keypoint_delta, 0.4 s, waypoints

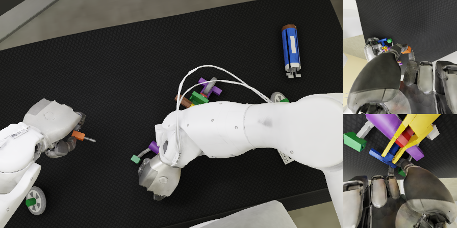R -33 916 56, -19 98 7, 60 6 80, 11, tips -39 -87 192, -38 -105 193, -20 -77 100, 0 -78 94, 18 -84 82. L -224 756 151, 0 100 0, 16 0 99, 11, tips -40 87 190, -40 106 191, -22 77 101, -3 78 96, 16 84 85. Camera 940, 0 97 26, 100 0 0

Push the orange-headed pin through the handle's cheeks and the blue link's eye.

R506493509497498494483500476t500500500i500500500r500500500l500500500 L500500500498500490502500511t500500500r500500500
